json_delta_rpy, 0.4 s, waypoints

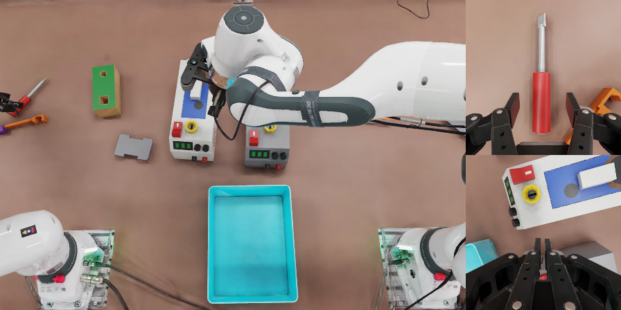R 372 77 245, 0 19 -98, 94 -33 -6, 6. L 508 793 50, 35 -23 -91, -55 -84 0, 58. Camera -38 27 1054, 32 1 -95, -1 -100 -1

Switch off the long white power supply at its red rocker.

{"right": {"position": {"x": -9.3, "y": 66.9, "z": -12.9}, "rotation": {"roll": 1.3, "pitch": -2.6, "yaw": 7.2}, "grip": 0.03}, "left": {"position": {"x": -0.7, "y": -0.4, "z": 0.3}, "rotation": {"roll": 0.3, "pitch": 0.2, "yaw": -0.3}, "grip": 0.66}}
